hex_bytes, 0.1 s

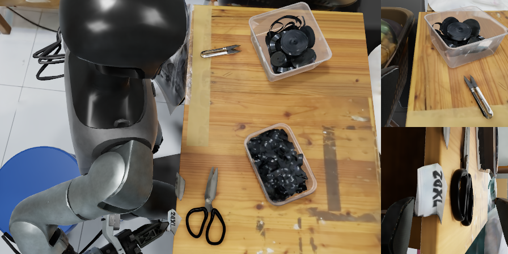R -67 826 22, 80 34 50, 40 -92 -2, 60. L -19 671 527, 96 24 -14, -14 -1 -99, 82. Camera 853, 0 96 29, 100 0 0

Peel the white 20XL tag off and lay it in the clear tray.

81D7DA8027B78107CF456800800800800800800000
